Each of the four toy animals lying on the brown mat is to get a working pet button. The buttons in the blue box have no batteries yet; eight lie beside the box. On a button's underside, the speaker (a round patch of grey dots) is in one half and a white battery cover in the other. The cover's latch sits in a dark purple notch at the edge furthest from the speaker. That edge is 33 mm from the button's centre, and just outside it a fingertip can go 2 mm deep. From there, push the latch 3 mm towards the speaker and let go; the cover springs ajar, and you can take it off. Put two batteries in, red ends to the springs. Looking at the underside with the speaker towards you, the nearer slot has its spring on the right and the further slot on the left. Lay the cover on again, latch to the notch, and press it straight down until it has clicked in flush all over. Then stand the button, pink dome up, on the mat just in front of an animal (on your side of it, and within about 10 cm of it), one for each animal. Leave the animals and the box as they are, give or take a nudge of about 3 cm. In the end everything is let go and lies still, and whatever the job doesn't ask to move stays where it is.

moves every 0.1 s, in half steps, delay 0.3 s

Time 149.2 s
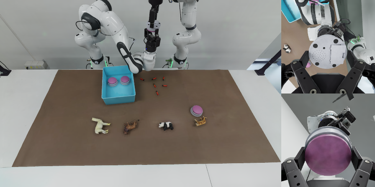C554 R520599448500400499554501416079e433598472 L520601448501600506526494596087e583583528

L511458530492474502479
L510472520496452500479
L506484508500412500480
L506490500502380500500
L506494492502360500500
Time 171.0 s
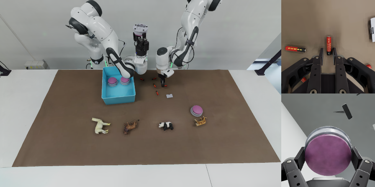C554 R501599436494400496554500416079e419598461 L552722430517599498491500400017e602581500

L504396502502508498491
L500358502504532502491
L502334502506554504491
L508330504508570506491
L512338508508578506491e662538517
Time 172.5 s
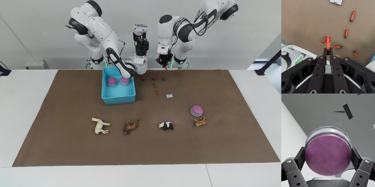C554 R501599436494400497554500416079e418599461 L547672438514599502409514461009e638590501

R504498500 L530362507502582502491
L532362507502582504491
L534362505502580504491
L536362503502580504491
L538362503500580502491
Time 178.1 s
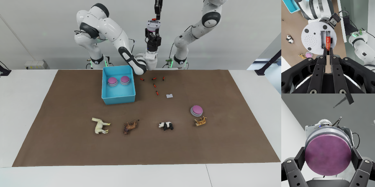C554 R520599448494400496554500416079e430604461 L527595452508600497524501597009e612590478

L502520500
L494518502
L488516504
L482516506502502506491
L478518506
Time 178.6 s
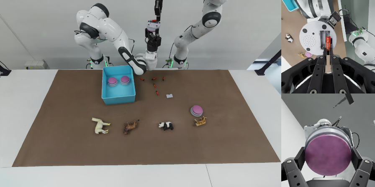C554 R520599448494400496554500416079e430604461 L527596452510599496524501597009e612590478

L482516506
L484514506
L488512508
L488512508
L488512508
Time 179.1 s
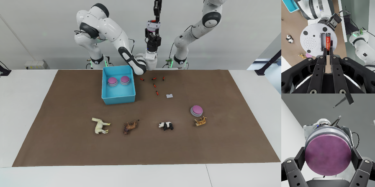C554 R520599448494400496554500416079e430604461 L526597452510599496525501597009e612590478

L488512508
L490512508
L494508506
L498506506
L498504504
L498504506
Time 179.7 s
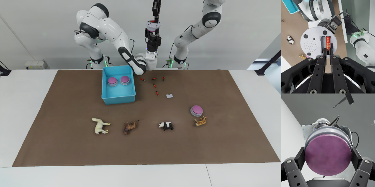C554 R520599448494400496554500416079e430603461 L525598453509599496525502597009e613590478

L498502506
L500500506
L500500506
L500500506
L500500506
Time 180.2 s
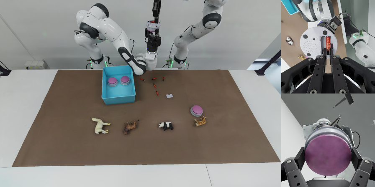C554 R520599448495400496554500416079e430603461 L525599452508600497525501597009e613590477

L498500506
L498500504
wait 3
L500502502500500498514
L500502502500500498508
L500500502500500498508
R498500496 L502502502
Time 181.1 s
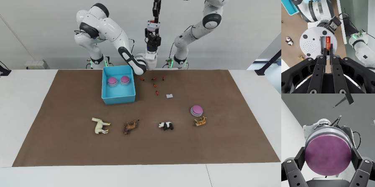C554 R520599448495400496554500416079e430603462 L525598453507600497525501597009e613591476

R498500496 L504500498
R498500496 L506500496
R498500496 L506500494
R498500496 L506500494
L506500494
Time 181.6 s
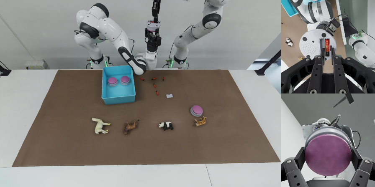C554 R520599448495400496554500416079e430603462 L524599454507600498526500597017e613591476

L506500494
L506500494
L508478494
L510456494
R484500500 L542442501500496498509
R470502499 L568434507498494502509
R458504499 L610444520498478504508
R450506503 L643458527498462506500
R450506507 L656504525498448510500
R452508511502496506490 L654548521500440512500
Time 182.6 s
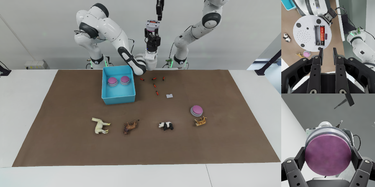C554 R519598446493400497553499415079e430603461 L531594454510599498522499598026e615591478

R466506515502496506490 L610610506500436512500
R478506518502496506490 L568656497502436512500
R488506518502496506490 L522686490500436514500
R492506516502494506490 L496698492500436512500
R492506514502494504490 L486698492500436510500
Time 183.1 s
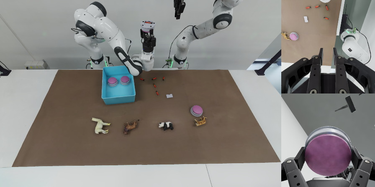C554 R512598445492400497552499414079e426601462 L557597456511599500484502599026e634595481

R492506512502496504490 L482694488500434508500
R492506510 L484686482498434508500
R494504508 L484680476494432508500e566554523
R496500504 L487676470492432506500e556546525
L485674470492432506500
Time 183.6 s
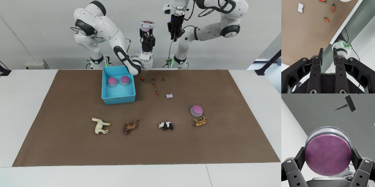C554 R511599446493400496553500415079e425600463 L557632454508599507443499582026e653608482

L485674472494434506500
L485672472494434506500
L488656476494444506500
L490642480494454504500
L490616482492470504500
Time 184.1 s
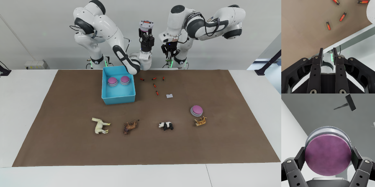C554 R510599447495400496553501415079e425599464 L555671449505599511410500544026e661613486

L490596480492482502500
L492576478490492500500
L494562476490496500500
L495538474488500500500
L495520474488500500500
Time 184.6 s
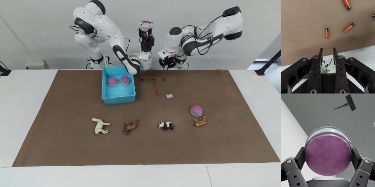C554 R510599447495400496553501415079e425599464 L554693450501599514403498525026e663616487

L495506474488502500500
L495500474488502500500
L495500474488502500500
L493500474488502500500
L496500478490500500500
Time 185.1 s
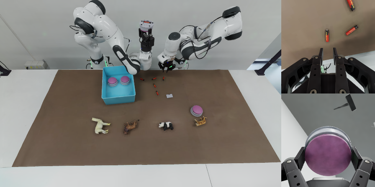C554 R510599447495400496553501415079e425599464 L555700450501599514403498523026e663615487

L498498486494500498500
L500498492
R502502498 L500496496
R502504498 L500494498
R502504498 L500494498
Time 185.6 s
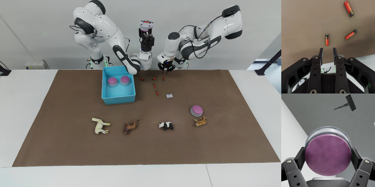C554 R510599447494400496553500415079e425599464 L554700447501600510403499523026e662614487

R502504498 L500496498
R502504498
R502504498
R502504498
R502504498
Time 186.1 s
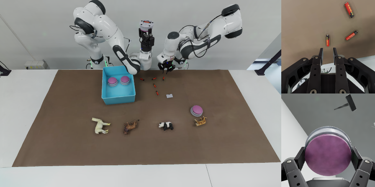C554 R510599447494400496553500415079e425599464 L554700446502600508403500523026e661613488

R502502500
R502502500
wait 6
L500524504
L500548504
L500570504
L496584502
L494582504
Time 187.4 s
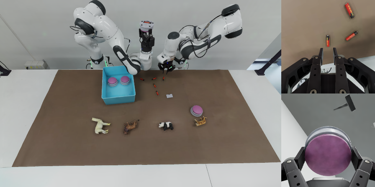C554 R510599447494400495553501415079e425599463 L554700446502600509403500523026e661613487

L494574502
L496562500
L496552498
L496544498494498498500
L496538498494498498500
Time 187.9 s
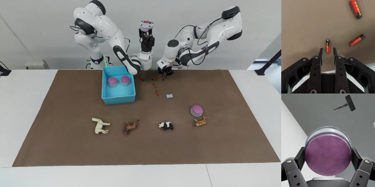C554 R510599447494400495553501415079e425599463 L554714447501599511403498524026e660614484

L496532500494498498500
L496530502494498498500
L496526502494498498500
L496524502494496498500
L496520502496496498500
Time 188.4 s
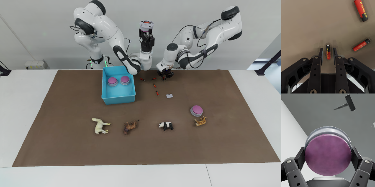C554 R510599447494400495553501415079e425599463 L554718446501599511403498525026e659613482

L496516502496496498500e490494494
L496514502494496498500
L496512502494496498500
L494512502
L496510504
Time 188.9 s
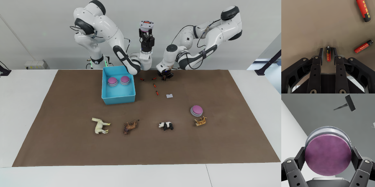C554 R510599447494400495553501415079e425599463 L555720446501599511403498525026e658613482

L498508502
L500504500
hold
hold
hold
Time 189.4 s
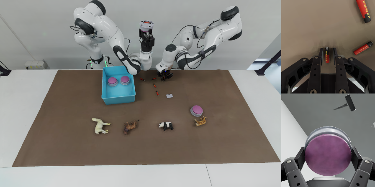C554 R510599447494400496553501415079e425599463 L554722447501600509403499524026e657613481

hold
hold
hold
L500498500500500502474
L500498500500500502474
L500478500500500502476
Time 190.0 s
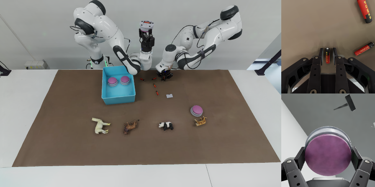C554 R510599447494400496553501415079e425599463 L554722447502600509403500523026e657612481

L500460500500500502491
L502426500502500500491
L504396504504500500491
L504360504504502502491
L504334506506506506491
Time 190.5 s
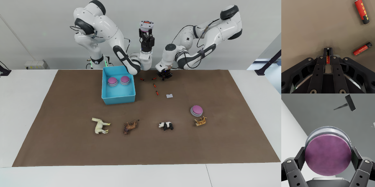C554 R510599447494400496553501415079e425599463 L553720446502600507403500524010e657611482

L506316506508524510491
L506308508508542514491
L506304510508560518491
L504304516508570520491
L496306524508576520491
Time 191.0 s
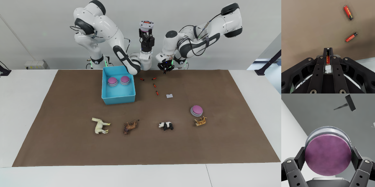C554 R510599447494400496553501415079e425599463 L553696445504600505404503528010e659611487

L485308532508578518491
L471312541508580516491
L463314547506582514491
L459316549504582514491
L459318549504582512491
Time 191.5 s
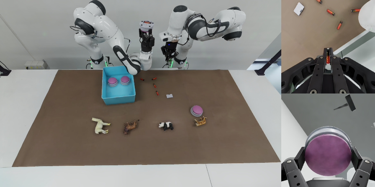C554 R510599447494400496553501415079e425599463 L550658446497600502427496568009e661616484

L461318547502582510491
L461318545500582508491
L461316545498580506491
L461314545496580504491
R514500502 L455316537494578504491
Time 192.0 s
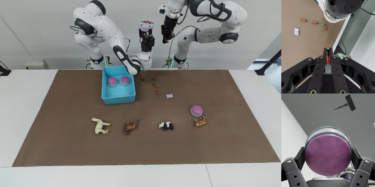C554 R510599447494400496553501415079e425599463 L541630453489599502464494593009e652613473

R528500503 L451320529494576504491
R544500503 L444354505498560502491
R552500501 L440386481500544500491
R552502497 L445434459504528496491
R548506493 L455468445506518496491
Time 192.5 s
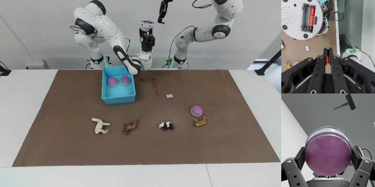C554 R512599448495400496553500415079e426600463 L527597461483599501515502599009e631601469

R534508489 L475496449506510496491
R522510486 L491512458506508498491
R512510486 L505520468506506500491
R508508488 L510522476504506500491
R508508490 L514518480504508502491
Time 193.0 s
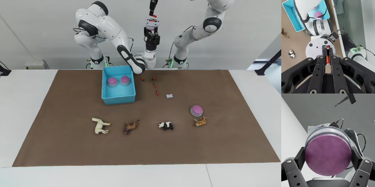C554 R519598449495400497553500415079e429601463 L516591456485599501524502597009e617594472

R508506490 L516514484504508502491
R508506492 L518510484504508502491
R506506494 L520508482504508502491
R502504496 L520506482504508502491
L520506482506508502491
